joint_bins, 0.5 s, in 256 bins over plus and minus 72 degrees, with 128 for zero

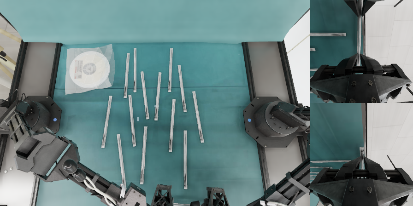R joints 53 18 19 -14 46 -114, -309 -185 44, 0 21 -98, -100 6 1, 7. L joints -32 49 -38 5 67 -31, -299 -54 50, -3 -21 -98, -100 5 2, 7. Camera -156 -16 796, 29 1 -96, 1 -100 -1

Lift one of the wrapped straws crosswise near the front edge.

128 130 130 127 123 126 18 127 133 122 129 130 123 19
